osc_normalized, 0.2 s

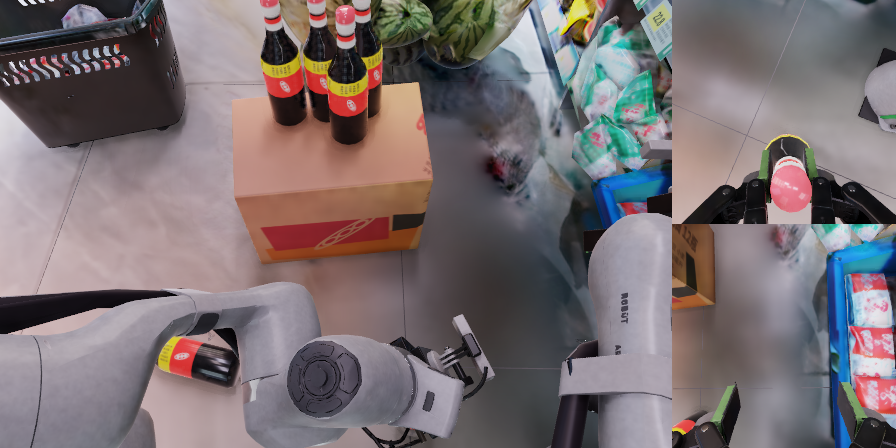R 350 -355 378, 47 1 -88, 2 -100 0, 87. L 183 -103 230, 20 -43 -88, -91 -41 0, 31. Camera 3 4 987, 52 6 -85, 3 -100 -5

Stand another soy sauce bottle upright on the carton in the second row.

[0.000, 0.000, 0.000, 0.000, 0.000, 0.000, -1.00, 0.000, 0.000, 0.000, 0.000, 0.000, 0.000, 0.99]
